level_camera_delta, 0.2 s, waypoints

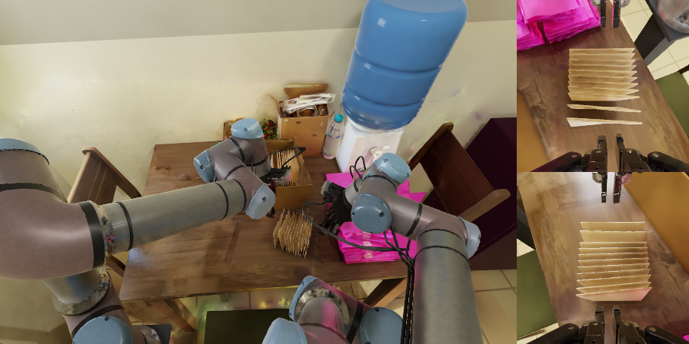R 180 751 394, -37 93 -1, 35 15 92, 11. L 23 751 454, 20 95 -24, -35 -16 -92, 12. Camera 897, -2 77 64, 100 2 0

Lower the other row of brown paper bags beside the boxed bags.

R498537503500498500500 L503539499500499500501
